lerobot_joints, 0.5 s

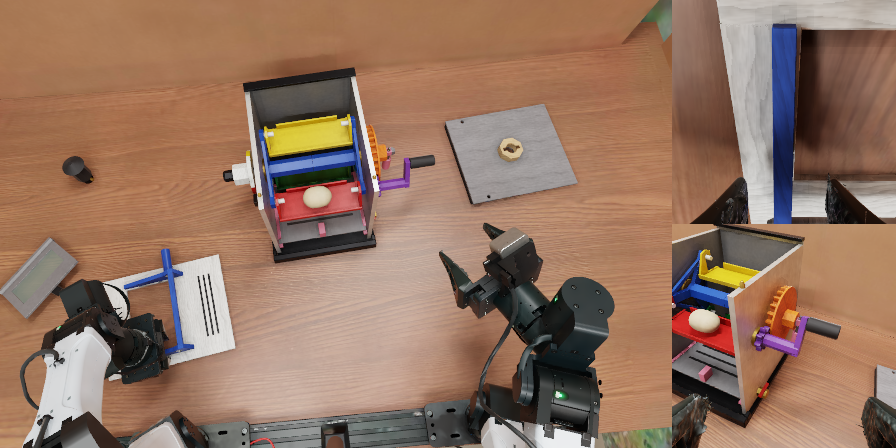R joints -18 30 32 -23 -42 -18, 246 -210 271, 87 41 -28, 45 -89 6, 69. L joints 27 77 34 -48 9 -74, 166 302 34, 4 -16 -99, 98 17 1, 38. Camera 54 -9 947, 34 -2 -94, -9 -100 -1
{"right_j1.pos": -18.3, "right_j2.pos": 30.2, "right_j3.pos": 31.5, "right_j4.pos": -23.4, "right_j5.pos": -41.7, "right_j6.pos": -17.7, "right_grip.pos": 75, "left_j1.pos": 26.5, "left_j2.pos": 77.5, "left_j3.pos": 33.6, "left_j4.pos": -47.6, "left_j5.pos": 9.0, "left_j6.pos": -73.6, "left_grip.pos": 41}

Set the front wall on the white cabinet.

{"right_j1.pos": -18.3, "right_j2.pos": 30.2, "right_j3.pos": 31.5, "right_j4.pos": -23.4, "right_j5.pos": -41.7, "right_j6.pos": -17.7, "right_grip.pos": 76, "left_j1.pos": 25.7, "left_j2.pos": 78.5, "left_j3.pos": 32.8, "left_j4.pos": -46.3, "left_j5.pos": 9.2, "left_j6.pos": -74.6, "left_grip.pos": 40}
